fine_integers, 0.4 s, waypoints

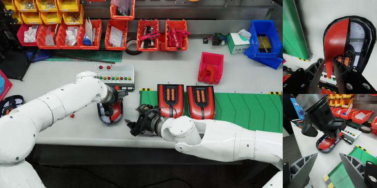R 465 44 107, 57 63 -53, 74 -67 0, 60. L 578 115 70, 42 -20 -88, -2 97 -23, 19. Camera -9 -12 965, 56 2 -83, -2 -100 -4
46496,4436,10717,-22389,-9958,-12371,5995,57800,11541,6988,-971,26904,-3006,1890

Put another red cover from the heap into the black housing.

46501,4435,10719,-22390,-9945,-12379,5988,57866,11267,6501,-1202,26881,-2874,372
